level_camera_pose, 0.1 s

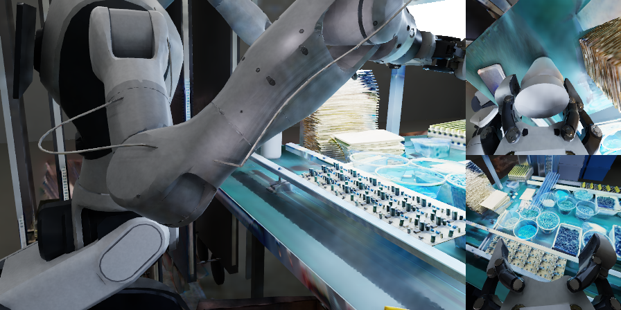R 321 8 679, 74 24 63, 65 0 -76, 126. L 134 192 1388, 6 94 33, 98 0 -18, 73. Camera 334, 0 23 97, 100 0 0
R580502420574524563565500424126 L533548597506594533598500482073

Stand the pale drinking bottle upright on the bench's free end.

L534548597506594533598500482098
